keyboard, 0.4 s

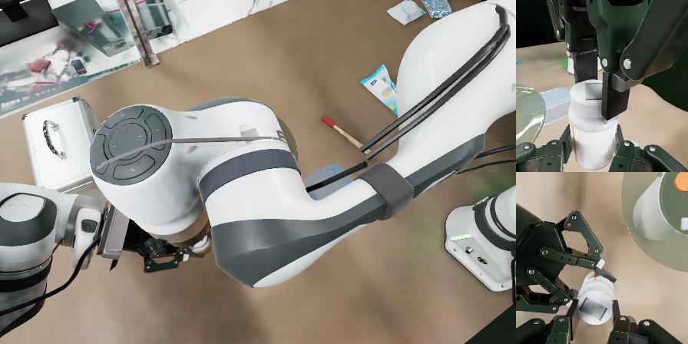R -100 576 124, 0 100 0, 86 0 52, 38. L -105 633 130, 92 39 -9, -10 -1 -100, 45. Camera 880, 1 92 40, 100 -1 0

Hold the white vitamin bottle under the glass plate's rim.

R> d1 r2 q1 x38 L> f1 x39
